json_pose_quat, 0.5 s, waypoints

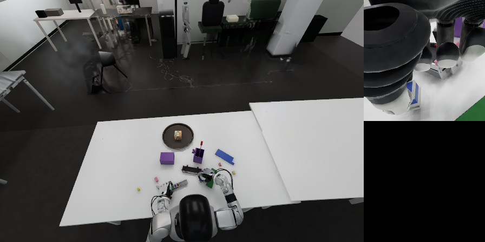R 254 -89 29, -26 43 -86, -85 -53 0, 15, tips -5 -87 128, -7 -115 129, 4 -79 86, 19 -84 84, 33 -87 74. L 220 105 24, 26 -51 -82, 95 30 12, 18, tips -10 81 133, -13 112 133, -1 79 85, 14 83 83, 28 83 77. Camera -73 42 1062, 64 -2 -77, -6 -100 -2
{"right": {"position": [0.254, -0.089, 0.029], "rotation": [0.127, -0.844, 0.469, 0.228], "gripper": 0.015, "thumb": [-0.005, -0.087, 0.128], "index": [-0.007, -0.115, 0.129], "middle": [0.004, -0.079, 0.086], "ring": [0.019, -0.084, 0.084], "little": [0.033, -0.087, 0.074]}, "left": {"position": [0.220, 0.105, 0.024], "rotation": [0.273, 0.577, 0.759, -0.131], "gripper": 0.018, "thumb": [-0.010, 0.081, 0.133], "index": [-0.013, 0.112, 0.133], "middle": [-0.001, 0.079, 0.085], "ring": [0.014, 0.083, 0.083], "little": [0.028, 0.083, 0.077]}}

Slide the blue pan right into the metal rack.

{"right": {"position": [0.253, -0.089, 0.029], "rotation": [0.127, -0.843, 0.470, 0.228], "gripper": 0.000, "thumb": [-0.005, -0.086, 0.129]}, "left": {"position": [0.217, 0.101, 0.011], "rotation": [0.276, 0.573, 0.758, -0.143], "gripper": 0.000, "thumb": [-0.010, 0.080, 0.133], "index": [-0.013, 0.111, 0.133]}}
